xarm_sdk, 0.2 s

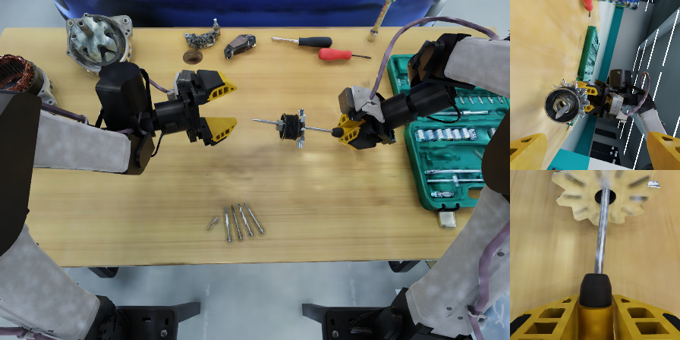R 368 -192 43, -1 69 -72, 100 3 1, 22. L 385 41 113, 34 -93 -14, 27 -5 96, 74. Camera 64 -3 550, 40 -1 -92, 0 -100 1
right.set_servo_cartesian([367.6, -192.3, 42.7, 178.9, -44.0, 92.6])
right.set_gripper_position(197)
left.set_servo_cartesian([384.5, 40.8, 112.8, 98.5, 13.5, 22.3])
left.set_gripper_position(669)

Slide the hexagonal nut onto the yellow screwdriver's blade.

right.set_servo_cartesian([366.5, -192.8, 31.6, 179.3, -43.9, 92.3])
right.set_gripper_position(0)
left.set_servo_cartesian([384.4, 40.7, 112.8, 98.5, 13.5, 22.3])
left.set_gripper_position(675)
